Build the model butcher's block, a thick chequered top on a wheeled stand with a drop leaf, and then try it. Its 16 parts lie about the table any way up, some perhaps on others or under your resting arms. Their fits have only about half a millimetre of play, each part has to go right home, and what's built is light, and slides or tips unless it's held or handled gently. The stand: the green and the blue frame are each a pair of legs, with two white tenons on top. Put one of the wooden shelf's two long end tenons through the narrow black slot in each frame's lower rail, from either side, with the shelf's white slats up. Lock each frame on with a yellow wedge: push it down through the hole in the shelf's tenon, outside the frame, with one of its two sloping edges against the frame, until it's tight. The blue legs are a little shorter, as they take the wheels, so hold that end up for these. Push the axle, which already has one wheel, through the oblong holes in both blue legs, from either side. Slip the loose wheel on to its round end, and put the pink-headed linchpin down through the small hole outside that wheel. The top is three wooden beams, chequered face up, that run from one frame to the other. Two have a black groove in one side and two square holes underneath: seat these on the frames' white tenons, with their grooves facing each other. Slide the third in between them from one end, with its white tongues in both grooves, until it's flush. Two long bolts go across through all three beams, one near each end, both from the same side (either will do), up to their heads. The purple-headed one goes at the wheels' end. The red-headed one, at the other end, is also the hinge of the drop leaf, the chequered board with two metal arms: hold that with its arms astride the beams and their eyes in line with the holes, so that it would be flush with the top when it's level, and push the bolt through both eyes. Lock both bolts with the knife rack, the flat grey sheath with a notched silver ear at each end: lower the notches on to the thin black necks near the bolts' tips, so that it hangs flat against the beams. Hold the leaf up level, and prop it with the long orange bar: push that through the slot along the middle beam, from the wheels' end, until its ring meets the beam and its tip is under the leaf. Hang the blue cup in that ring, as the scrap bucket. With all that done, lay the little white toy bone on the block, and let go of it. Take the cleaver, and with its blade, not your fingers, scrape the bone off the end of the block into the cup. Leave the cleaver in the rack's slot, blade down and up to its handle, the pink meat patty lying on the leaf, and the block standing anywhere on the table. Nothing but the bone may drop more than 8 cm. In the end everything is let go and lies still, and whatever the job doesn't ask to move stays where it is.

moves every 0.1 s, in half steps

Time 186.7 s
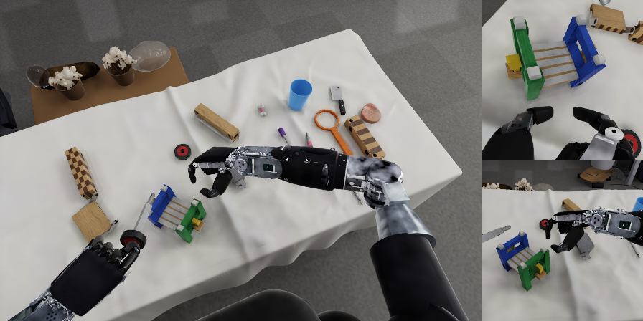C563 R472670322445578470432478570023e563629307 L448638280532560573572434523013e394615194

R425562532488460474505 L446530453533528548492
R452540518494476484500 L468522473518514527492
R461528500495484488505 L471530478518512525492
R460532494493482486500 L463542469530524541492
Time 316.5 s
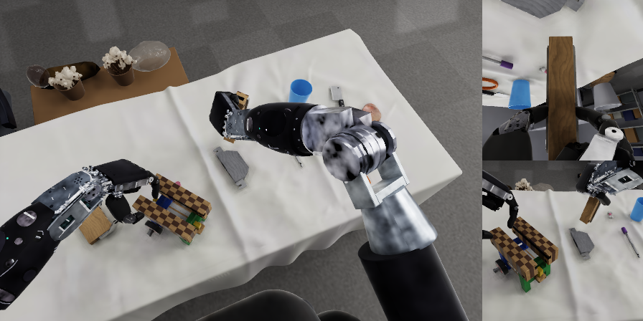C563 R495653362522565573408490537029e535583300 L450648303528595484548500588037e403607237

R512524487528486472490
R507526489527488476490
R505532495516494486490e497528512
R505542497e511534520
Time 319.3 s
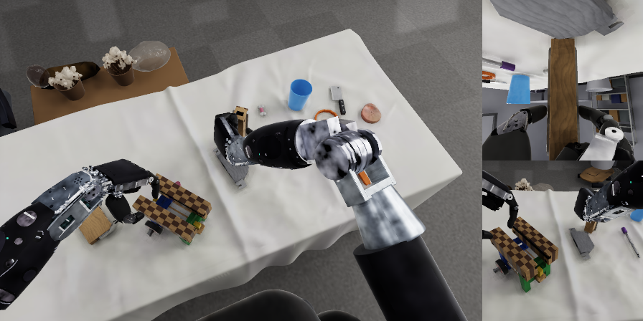C563 R496664361526550582405499530038e536591304 L450648303528595484548500588037e403607237

hold
hold
R497490495
R496484491
R492462477
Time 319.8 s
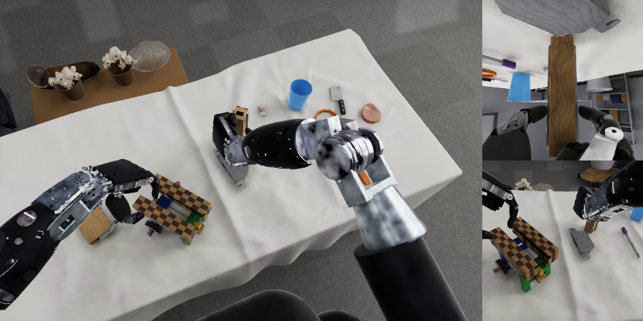C563 R496663360526550582405499531038e535590303 L450648303528595484548500588037e403607237

R490442468e527460493
R491458481e523476498
R499488496
hold
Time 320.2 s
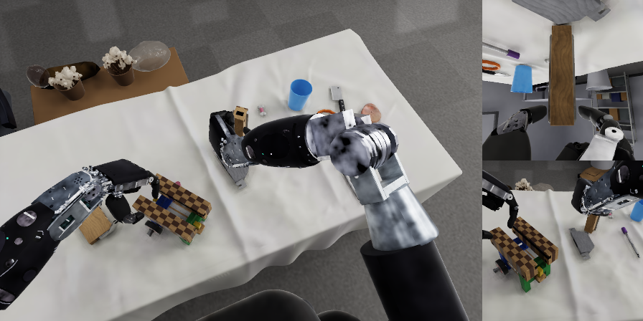C563 R495656356526550582405499531038e539584302 L450648303528595484548500588037e403607237

hold
hold
R524474486495508511500
R547446471490516522500
R556430469485524531505
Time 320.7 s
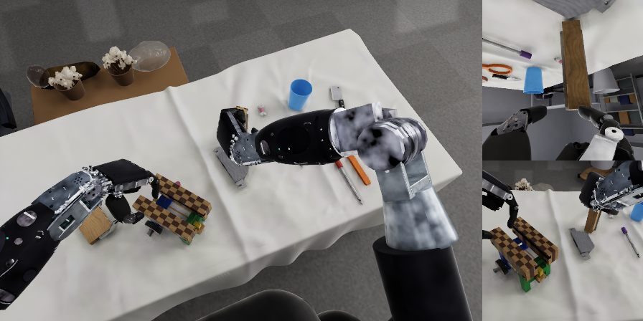C563 R500651353527556579407493536038e546580302 L450648303528595484548500588037e403607237

R556430467482528537505
R558430468479532540505
R558432468479534542500
R560432470478536546505
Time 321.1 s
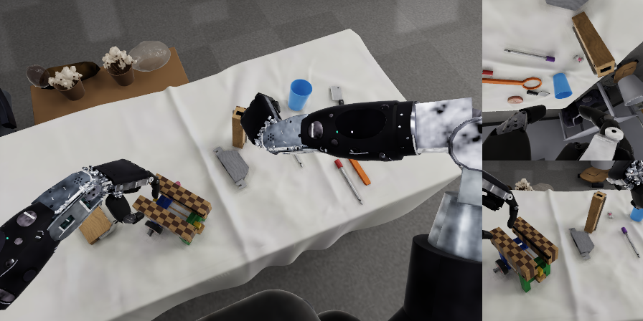C563 R513635344523577560426474562040e570573296 L450648303528595484548500588037e403607237

R562432471476536550500
R563444488476538550505
R564456502475540549500
R521506528474542551505
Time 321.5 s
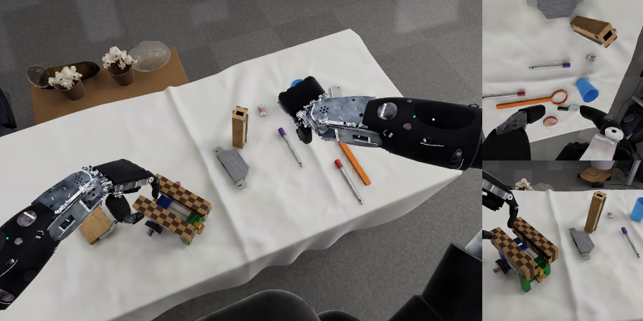C563 R524625341509591541454467583042e588575289 L450648303528595484548500588037e403607237

R479550548476542552500
R461574547474538545505
R455574544472536544500
R450576539474534543505
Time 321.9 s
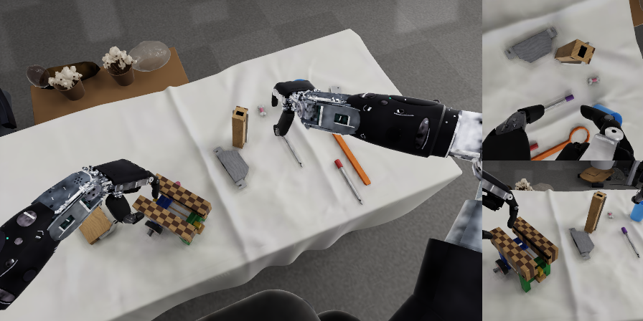C563 R515638352479595523497475597044e583588299 L450648303528595484548500588037e403607237

R450576539477534541500e457554538
R449576536478530538500e450550534
R450572539481526532500
R455566529483522526500
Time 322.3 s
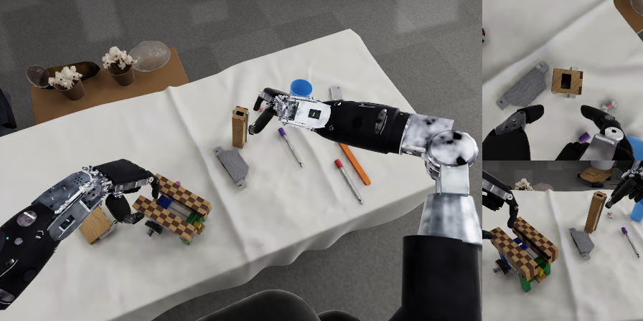C563 R505652360457589516523493597045e575599306 L450648303528595484548500588037e403607237

R463562523486520521500
R476548514493510513500
R486542505
R495522503
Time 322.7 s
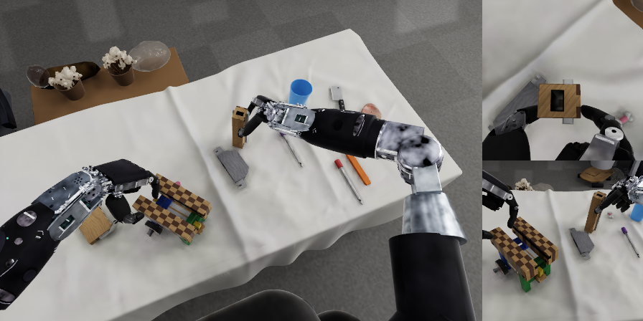C563 R500661363451586515530500595045e569607308 L450648303528595484548500588037e403607237

R499508502e491496502
Re496492501
hold
hold
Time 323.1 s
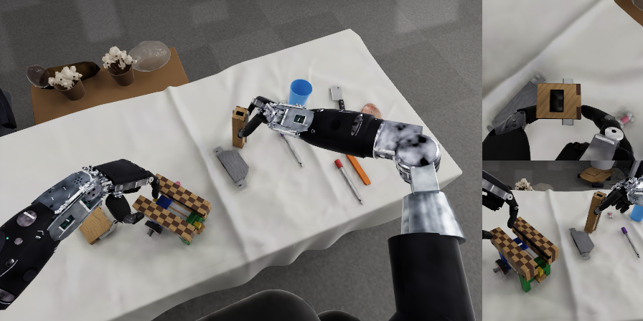C563 R500662363452586515530500596045e568607308 L450648303528595484548500588037e403607237

hold
R496512501
R493522502
R494524500
R496518501
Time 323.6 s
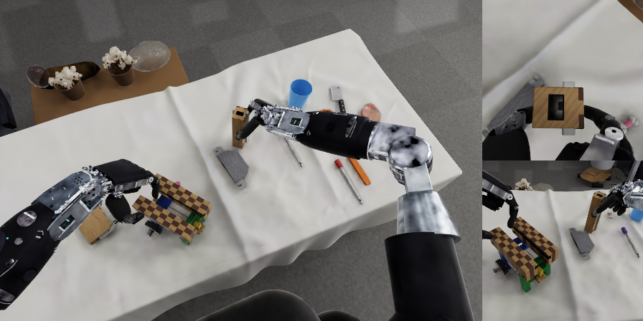C563 R499665363452586515530500596045e567608309 L450648303528595484548500588037e403607237

R498514499
R498512499
R498512501
R498514501
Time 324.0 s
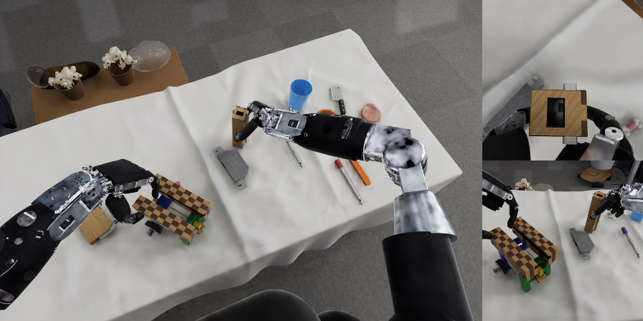C563 R498667364452586515530500595045e566610309 L450648303528595484548500588037e403607237

R500512500
R500508500501500498496
R500504500
R500504500500500500494
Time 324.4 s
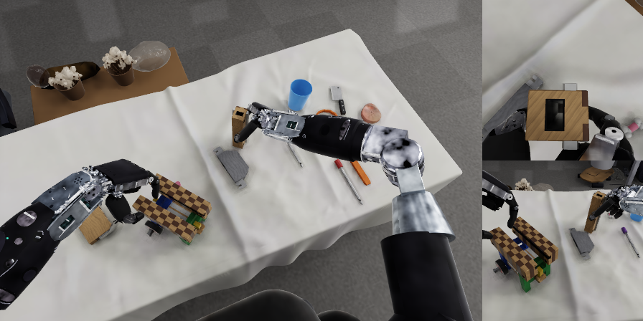C563 R498668364452586515530500595045e565611309 L450648303528595484548500588037e403607237

R500504500500500500494
R500504500500500500460
R500502500500500500461
R500502500500500500468
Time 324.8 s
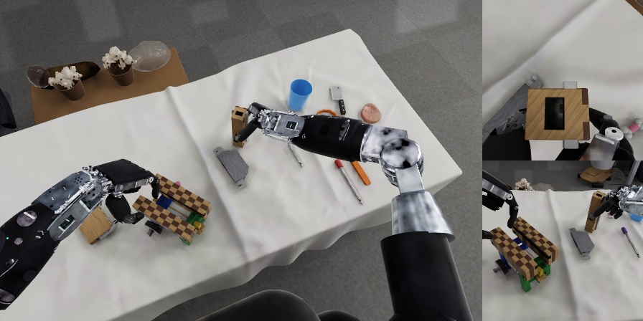C563 R498669364452586515530500595037e565611309 L450648303528595484548500588037e403607237

R500502500500500500468
R500502500500500500468
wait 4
R501486498
R501472496
R502450492
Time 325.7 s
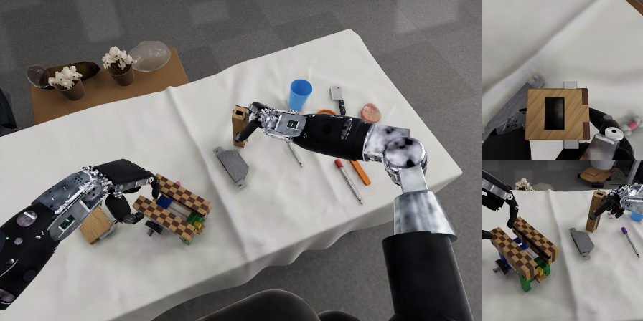C563 R498666363453587515530500596037e566609309 L450648303528595484548500588037e403607237

R503434488
R502454494
R498480499
R498494499
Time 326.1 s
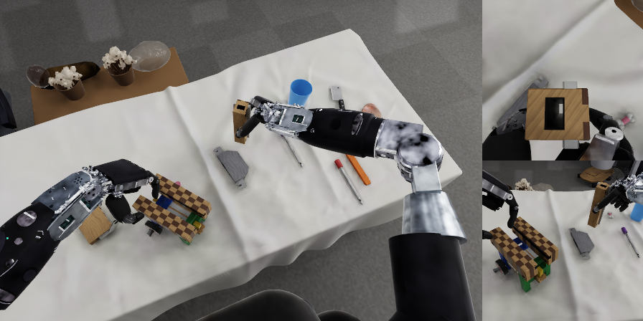C563 R499660362452587515530500595037e569605308 L450648303528595484548500588037e403607237

R498494499
R498494499
R498494501
R498494501
R498496499
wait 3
R527488484511490505490 L476484529493502488507
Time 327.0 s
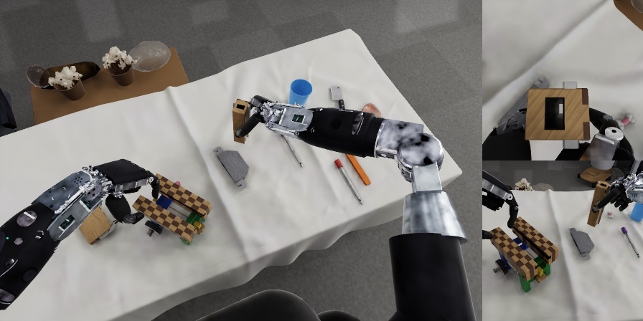C563 R499658361451585516528498596037e571605308 L449647304530594483549500587038e404608239

R556476469522482512490 L453468560487502478507
R561482450529478514490 L446508571483498471512
R547488434533476515490 L451550568480500466510
R531496423535470517490 L475574539481498470510
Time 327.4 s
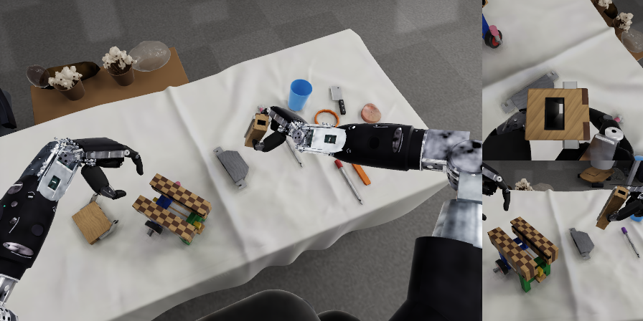C563 R508653350437573525511477597037e585601302 L439651317549582472550500587047e412614248

R523498421538468520490 L503570513486498476508e537540533
R516504417540466521490 L519544493491500487506e512512509
R513504419544464522490 L526520486
R509506418546464522490 L515506490
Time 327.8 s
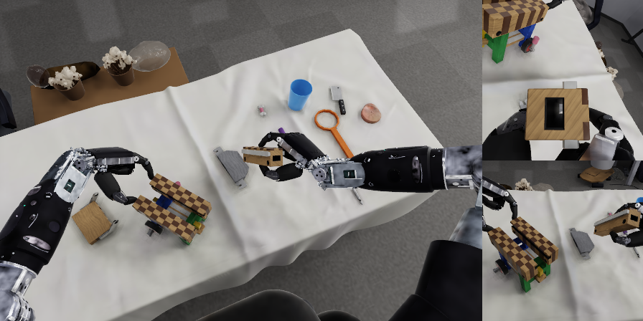C563 R510652333418551527494445584037e594602297 L443658316556577468549500587051e414618251

R507508417546464522490 L501504496
R506508417543462524490
R503508418543462524490e549588465 Le503484503
R504512422543466524490 Le503482505
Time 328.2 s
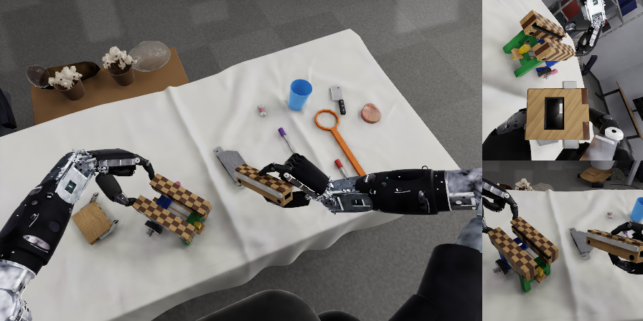C563 R510652315405527515485417553037e599612293 L443659316556576468549501587051e414617251

R501516419539466523490
R492512421538468522490
R486512422536470522490
R474516425534470521490
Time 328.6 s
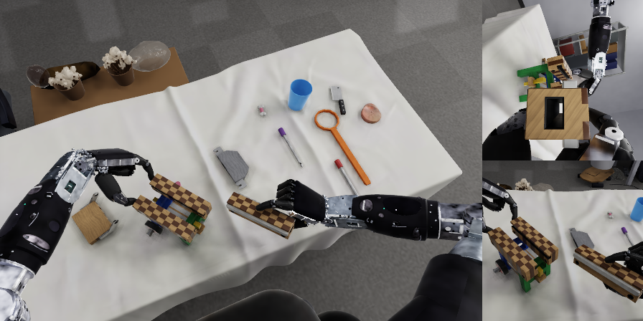C563 R508654298401510495489403521037e602630285 L442659316555577468549501587051e414616251

R465518431530474520490e478596467
R456520447523480516490 Le505482505
R451520458517484513490 Le505482505
R457514482511490507490
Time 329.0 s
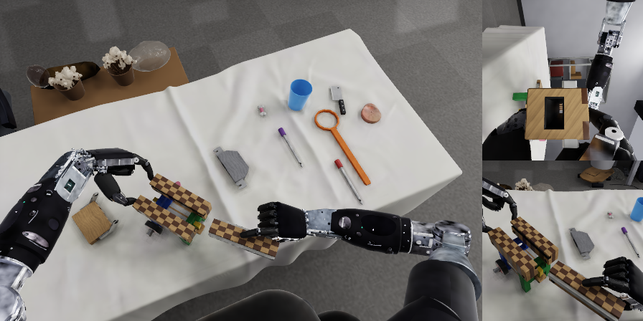C563 R499658289402501482498400503037e596645282 L442659316555577468549501587051e415614252

R465510505e468546489
R481508507e483532485
R496504501
R500502500
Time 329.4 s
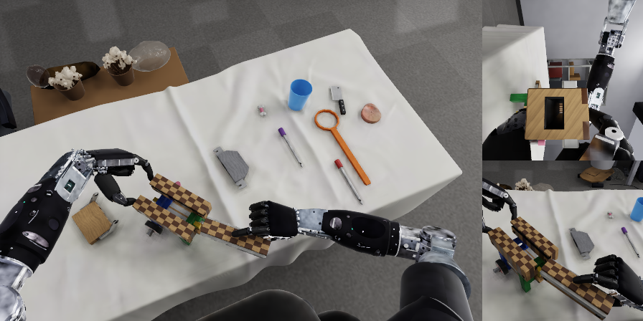C563 R496659289402501481499400503037e593650281 L442659316556577468549501587051e415614252

hold
hold
hold
hold
R496500501
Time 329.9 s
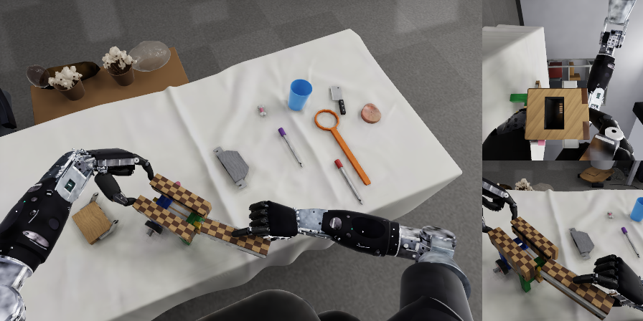C563 R496659289402501481499400503037e592650281 L442659316556577468549501587051e415614252

R491500504
R488500505e486526482
R488498507e486534476
R492500506
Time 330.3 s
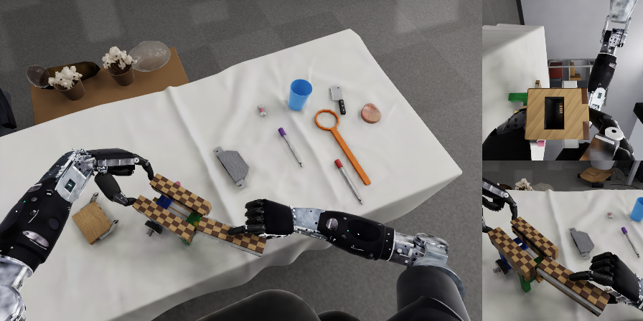C563 R493659291402501481498400503037e590654278 L442659316556577468549501587051e415614252

R498500506499504502490
R503500505
R500500500500508500490e497526464 Le505488503
R495500497500514500490e495534455 Le505486505
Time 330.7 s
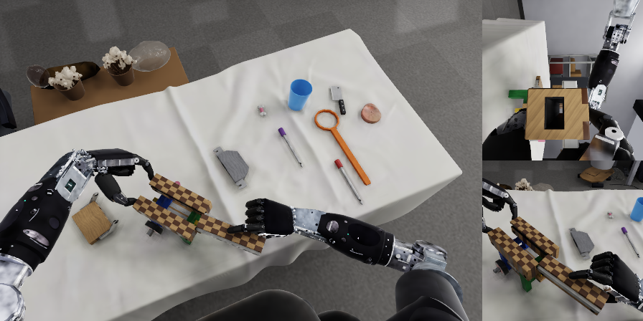C563 R493659291401502486498400502037e590657275 L442659316556576468549501587051e415613252

R495498495497510503490
R497498495499508502490
R495498495500510500490
R495498495500508500490e494520469
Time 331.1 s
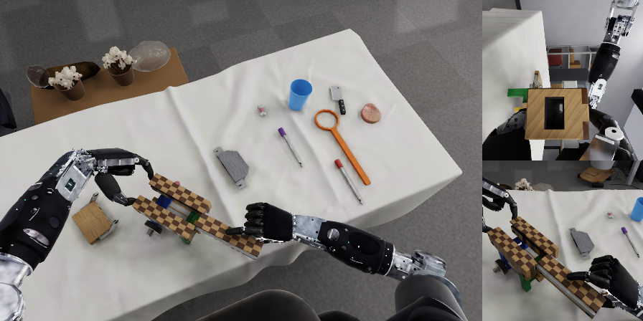C563 R492659290400501493499400502037e590660270 L442659316555577468549501587051e416612252

R495498495499506502490e490524468
R493496496498506501490
R491498496500506500490
R493498496499506502490
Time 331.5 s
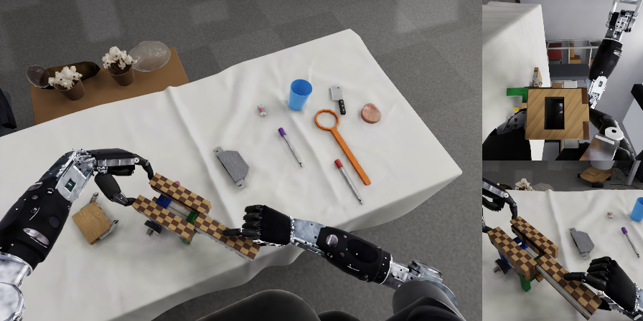C563 R491659290400501497499400503037e588663266 L442659316556577468549501587051e416612252

R492498498e488514482
R492498500e485514486
R493498502 Le505490503
R496500501 Le505490503
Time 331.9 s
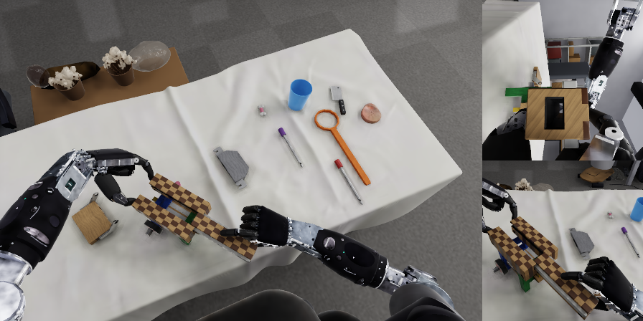C563 R490660290400500498500400504037e586665264 L442659316556576468549500587051e416611253

hold
hold
hold
hold
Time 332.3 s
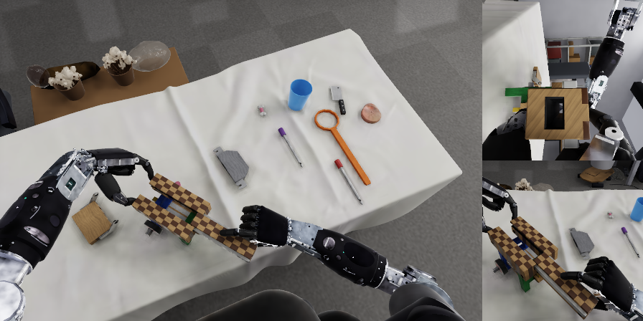C563 R489659290400500498500400503037e586665264 L442659316555577468549501587051e416611253

hold
hold
hold
R493500504
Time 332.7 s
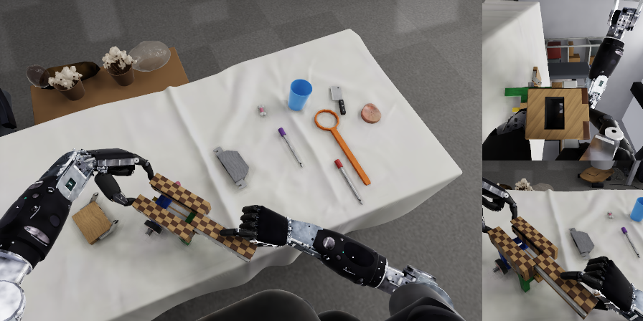C563 R489659290400500498500400503037e586665265 L442659316556577468549501587051e416611253

R485500509
R480500511
R480500511
R480500511
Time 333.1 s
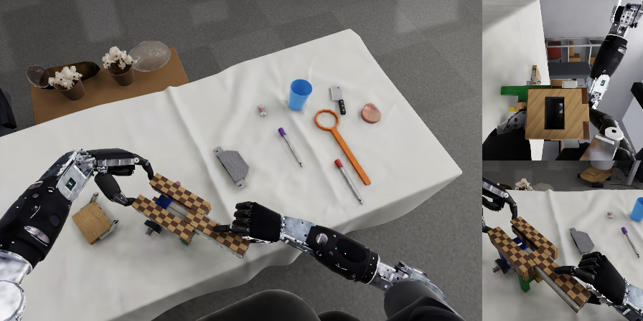C563 R485660292400500498499400503037e582666267 L442659316556577468549501587051e416611253

R480500511
R490500508e484508498
R497500503e492506492
hold
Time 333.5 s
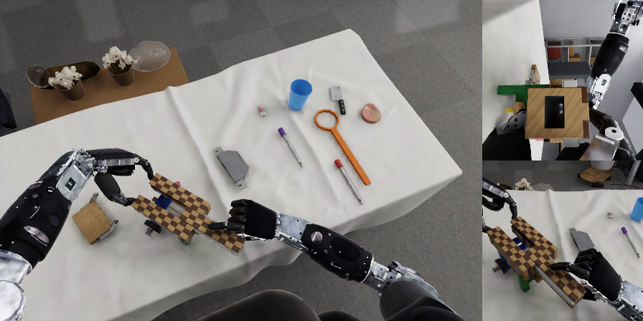C563 R483660293400500498500400503037e580667267 L442659316555577468549501587051e416611253

hold
hold
R490500508
R480500513
R476500514
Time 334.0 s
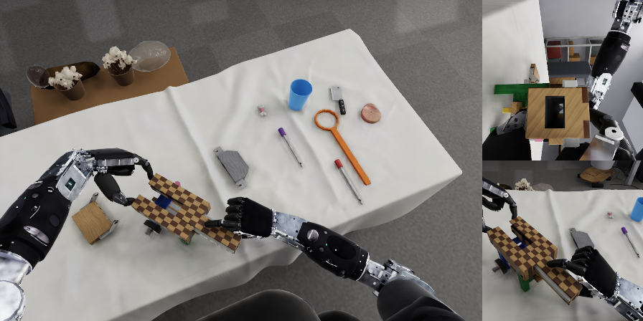C563 R481660295400500498500400503037e577668268 L442659316555577468549501587051e416611253

R476500514
R476500514
R476500514
R485500509
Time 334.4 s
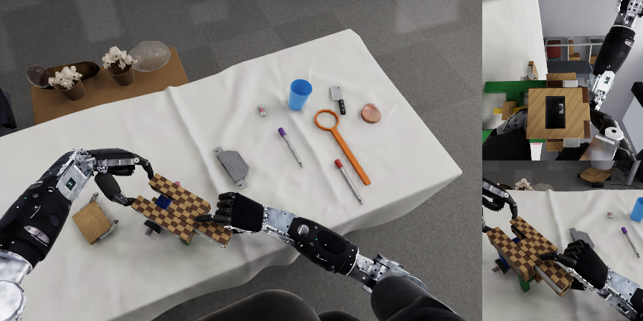C563 R476660297400500498500400503037e572668271 L442659316555577468549501587051e416611253

R495500503
hold
hold
R500500500500500500516
R500500500500500500516
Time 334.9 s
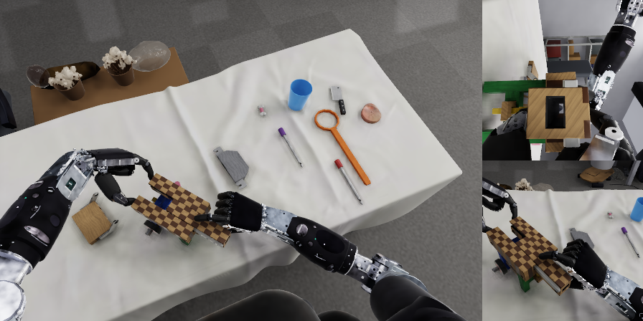C563 R476660298400500498500400503038e572668271 L442659316555577468549501587051e416611253

R500500500500500500512
R500500500500500500505
hold
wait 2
R508500500
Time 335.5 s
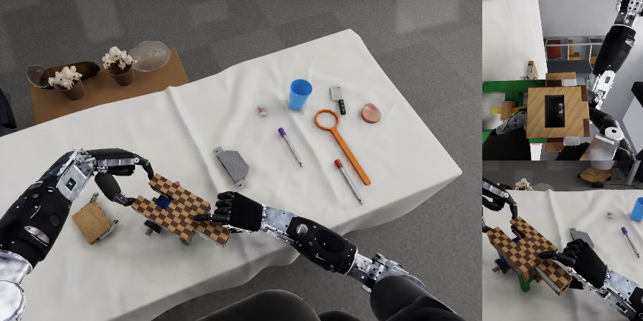C563 R476660298400500498500400503041e572668271 L442659316556577468549501587051e416611253

R518500501
R525500500
R527500501
R516500500
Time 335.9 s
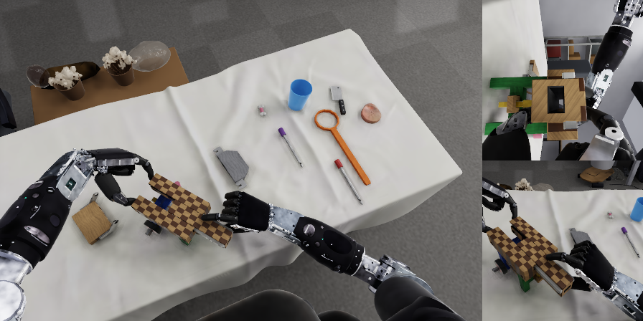C563 R480660298400500498500400503041e575667270 L442659316556577468549501587051e416611253

R506500500
hold
hold
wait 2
R537486508514504495500
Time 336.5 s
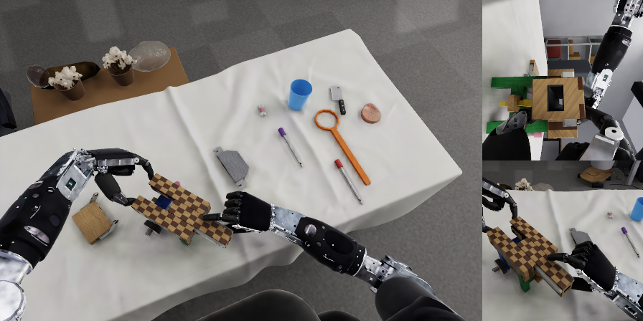C563 R482659298400501498499400501041e578666270 L442659316556577468549501587051e416611253

R573474515529508493500
R588470519540510490494
R589468517545512487494
R591468516552514485492
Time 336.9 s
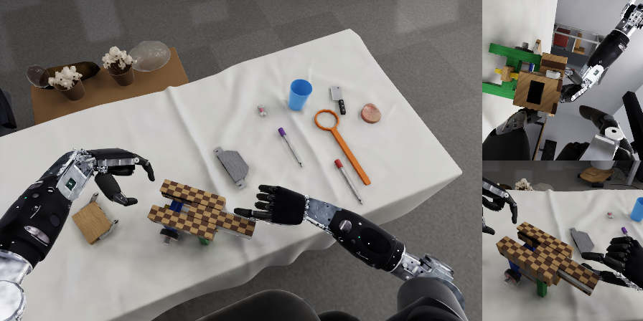C563 R500652302401507508491405472039e594658268 L442659316556577468549501587051e416611253

R591470514556514484493
R590470505558516484491
R590472495560516483493
R556488467561516481491e565424457
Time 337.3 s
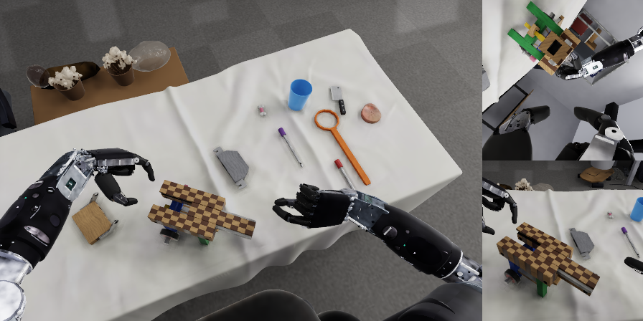C563 R517646301404511524475428435025e609645263 L442659316556577468549501587051e416611253

R521502444561518481494e548436459
R472518443556514484492
R434532453554514485493
R415528463553512489494
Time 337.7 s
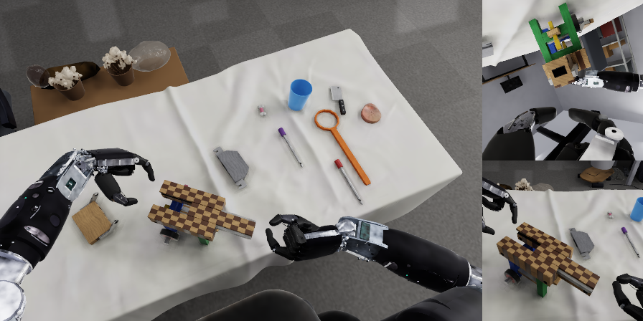C563 R510651292409510541458468415011e610643261 L442659316556577468549501587051e416611253

R412526466550510491500e447546558
R422522473543508493500e449530567
R435520479537506491500
R453518490524504494495
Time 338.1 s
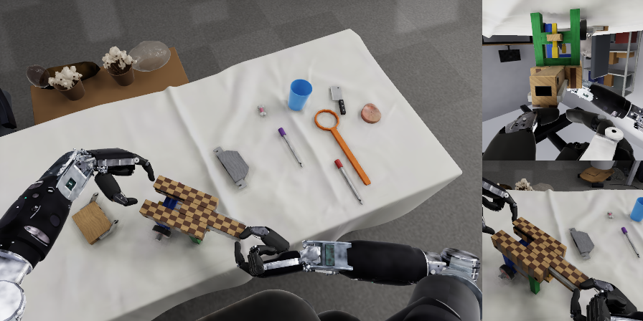C563 R497655287413502549451496413007e601650270 L442659316556577468549501587051e416611253

R463514499511502499495e467502545
R481508503e483494533
R494502500
hold
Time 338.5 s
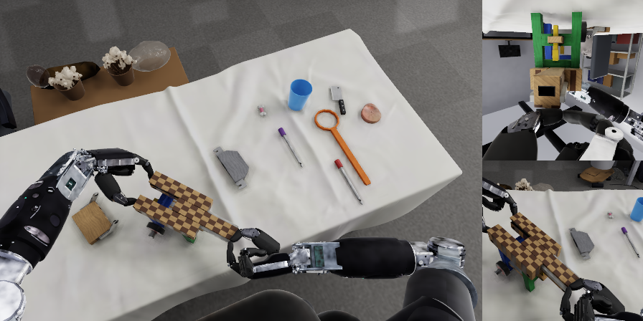C563 R492657287413500550450500413000e597651276 L442659316556577468549501587051e416611253

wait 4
R490502506
R482502512
R477502515e477486539
R477502517e476478550
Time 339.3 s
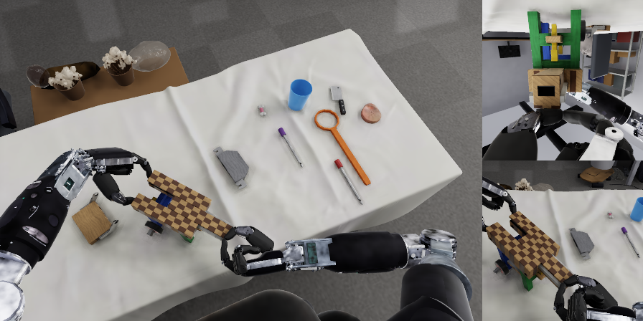C563 R489656289413500550450499413000e593650280 L442658316556577469548500588052e416611253

R477504517 L505502497
R479506515 L507502498
R487506511e484482529 L505504497
R489506511e484474535 L507504496
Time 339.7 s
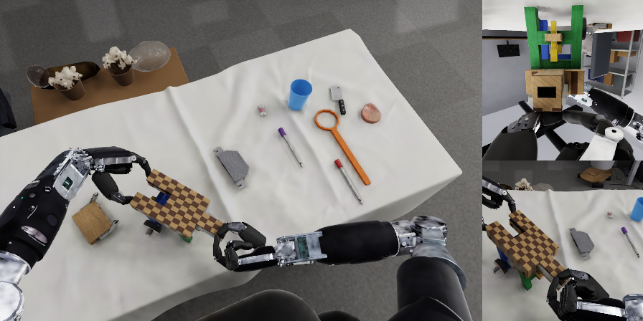C563 R485656290413499549451499413000e589648286 L441658317556577470548500588052e416610253

R486506515 L507506496
R486508515 L507506496
R500500500500500500500 L500500500
R500500500 L500500500500500500500
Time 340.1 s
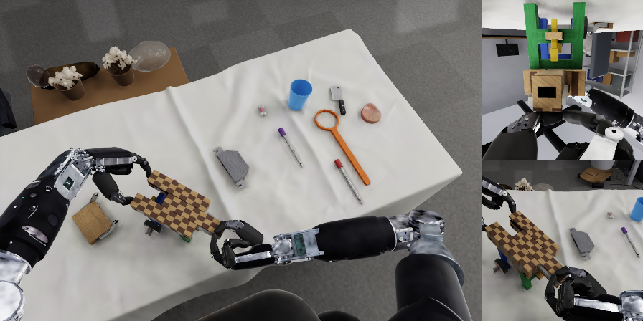C563 R484656291413499549451500413000e588646288 L442658316556577468549500587052e416611253

R507502496
R505500497
R505500497
hold
